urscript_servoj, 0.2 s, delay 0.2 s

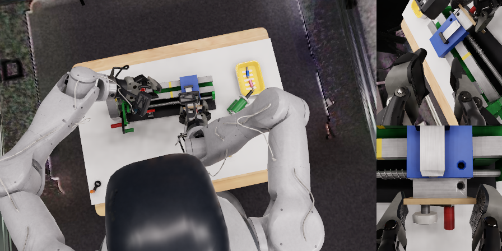R joints -3 -75 -54 -99 82 37 -60, 405 -121 69, 71 -4 -71, -5 -100 0, 76. L joints 18 -63 -3 -63 106 -30 46, 453 -7 213, -9 -84 -53, -63 46 -62, 25. Camera 155 -49 1361, 14 -3 -99, -20 -98 0
servoj([-0.0440, -1.3005, -0.9380, -1.7327, 1.4352, 0.6491, -1.0432]) # right
rq_move(94) # right
servoj([0.3156, -1.0955, -0.0467, -1.0968, 1.8423, -0.5257, 0.7979]) # left
rq_move(203) # left

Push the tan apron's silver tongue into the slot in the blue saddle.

servoj([-0.0428, -1.3016, -0.9370, -1.7271, 1.4340, 0.6483, -1.0358]) # right
rq_move(181) # right
